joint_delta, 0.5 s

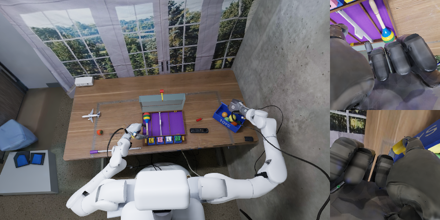R joints -57 -81 2 -87 -91 39 -18, 591 -527 194, 58 -50 -64, -66 -75 0, 22, tips -43 -151 240, -41 -181 240, -15 -141 140, 8 -146 132, 23 -149 128. L joints 74 48 17 -148 38 43 -25, 413 124 149, 11 -34 -93, 97 25 2, 43, tips -65 135 233, -65 185 233, -27 144 136, -6 144 133, 13 147 129. Camera -112 -8 1353, 51 0 -86, 0 -100 0

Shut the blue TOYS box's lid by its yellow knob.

R262613725373416470563492t500500500i500500500 L226322884652718601414507t499499500i499501500r500500500
